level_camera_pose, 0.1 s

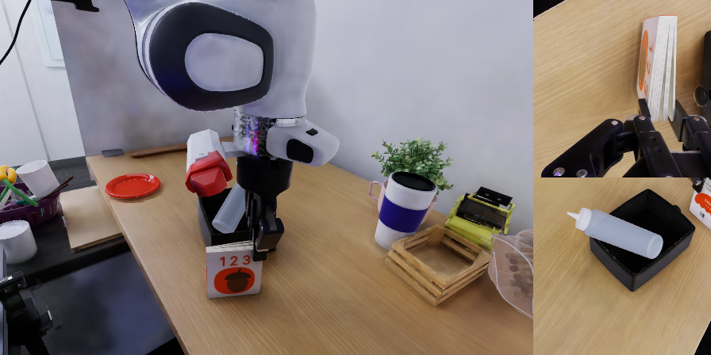R 11 283 323, 0 100 -1, -25 1 97, 25. Camera 374, 4 44 90, 100 -9 0
R503571331500600499475501597025

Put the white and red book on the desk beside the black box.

R505572332501600501475500597000
